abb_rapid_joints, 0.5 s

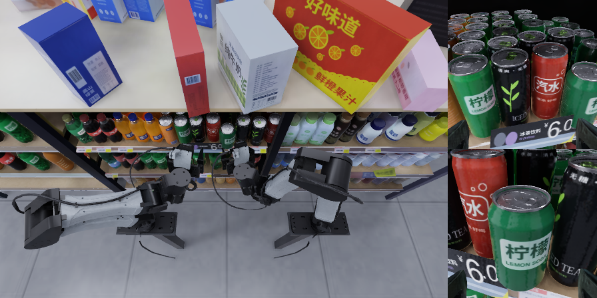R joints 68 106 29 59 50 12, 261 -4 88, 94 29 -19, 30 -95 2, 78. L joints -67 46 12 16 -56 -15, 218 147 160, 97 -17 -18, -18 -98 -2, 75. Camera -162 27 869, 47 1 -88, 0 -100 0
T_ROB_R: MoveAbsJ [68.3,105.8,29.2,59.0,49.8,12.4], vmax, fine, tool0;
T_ROB_R: g_MoveTo 78.4;
T_ROB_L: MoveAbsJ [-67.4,46.4,11.9,15.5,-56.0,-14.9], vmax, fine, tool0;
T_ROB_L: g_MoveTo 75.3;

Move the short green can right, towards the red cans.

T_ROB_R: MoveAbsJ [60.8,114.8,38.0,61.5,42.7,9.4], vmax, fine, tool0;
T_ROB_R: g_MoveTo 73.0;
T_ROB_L: MoveAbsJ [-67.4,46.4,11.9,15.5,-55.9,-14.9], vmax, fine, tool0;
T_ROB_L: g_MoveTo 74.9;
